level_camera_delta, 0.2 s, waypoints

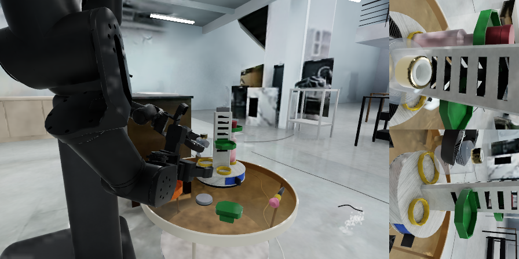R 20 270 648, 49 28 83, 86 2 -51, 94. L 49 255 821, 84 43 -34, -38 0 -93, 66. Camera 377, 0 21 98, 100 -1 0

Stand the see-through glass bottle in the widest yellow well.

R502497490502501496500 L507501496501500500485
